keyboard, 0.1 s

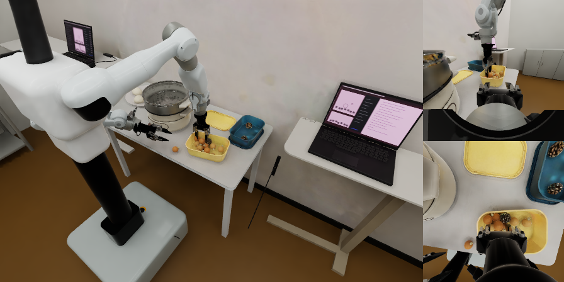R -56 855 946, 0 100 0, 92 0 -38, 53. L -242 806 915, 94 31 -14, -14 0 -99, 61. Camera 913, 0 68 74, 100 0 0

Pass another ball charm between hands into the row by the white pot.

R> f1 x29 L> a1 r4 q1 z2
